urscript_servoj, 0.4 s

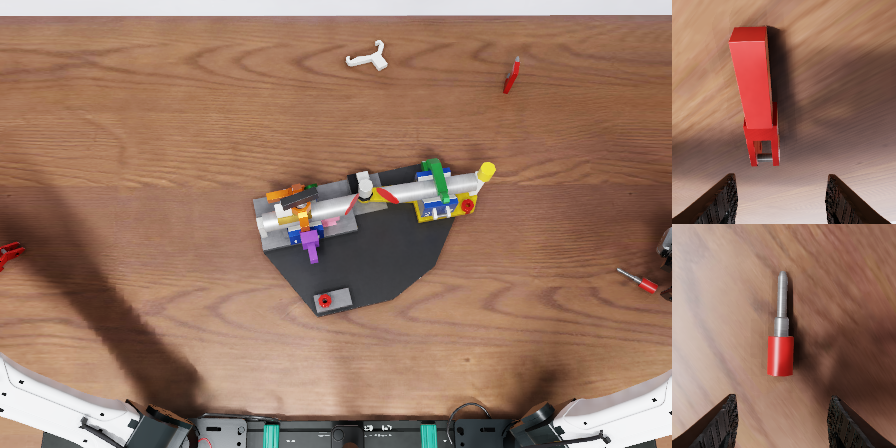R joints -55 115 81 -63 -16 -110, 234 -505 58, 17 24 -96, 81 -58 0, 44. L joints 63 135 112 -73 27 -74, 268 602 63, 36 -28 -89, 67 75 3, 43. Camera 41 24 908, 32 0 -95, 0 -100 0
servoj([-0.9578, 1.9990, 1.4083, -1.0930, -0.2788, -1.9282]) # right
rq_move(137) # right
servoj([1.0939, 2.3602, 1.9600, -1.2742, 0.4631, -1.2971]) # left
rq_move(139) # left

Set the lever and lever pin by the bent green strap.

rq_move(136) # right
servoj([1.0981, 2.3645, 1.9345, -1.2819, 0.4765, -1.2933]) # left
rq_move(136) # left
